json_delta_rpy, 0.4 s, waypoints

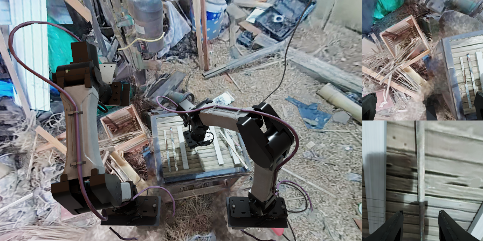R 241 -14 50, 0 1 -100, 34 -94 -1, 32. L 279 271 315, 46 -1 -89, -1 -100 0, 90. Camera -152 38 869, 53 1 -85, 1 -100 -1

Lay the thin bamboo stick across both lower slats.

{"right": {"position": {"x": -2.3, "y": -0.1, "z": -36.1}, "grip": 0.25}, "left": {"position": {"x": -0.1, "y": 0.0, "z": 0.1}}}
